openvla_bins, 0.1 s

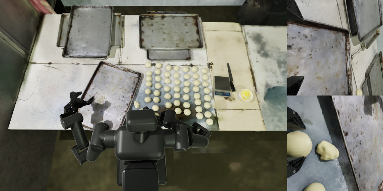R -16 143 1287, -54 -17 83, 64 -72 27, 57. L -463 -15 1211, 30 -53 79, 93 35 -11, 108. Camera 1274, 1 -33 -95

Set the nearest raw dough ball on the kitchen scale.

128 128 128 128 129 128 121 128 128 128 128 128 128 255
